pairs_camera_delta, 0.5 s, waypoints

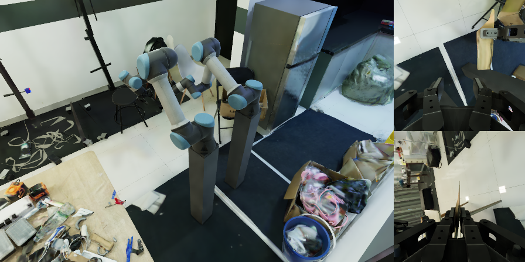R -280 -269 1861, -82 55 16, 49 52 70, 8. L -366 -236 1735, 48 52 70, 82 -55 -16, 46. Camera 1265, 0 -72 -70

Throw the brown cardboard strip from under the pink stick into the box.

R: position x=+126 y=-62 z=+64 rotation rx=-10.1 ry=+15.0 rz=-1.9 grip=-7 | L: position x=-13 y=-2 z=-12 rotation rx=+0.2 ry=-0.6 rz=+0.1 grip=+1
